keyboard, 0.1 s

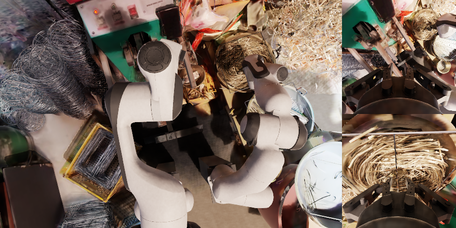R 481 1240 417, -13 91 39, -95 -1 -30, 43. L -18 729 202, 5 99 13, 94 0 -33, 36. Camera 1752, 0 99 10, 100 0 0

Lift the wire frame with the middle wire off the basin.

R> f3 w1 L> x1
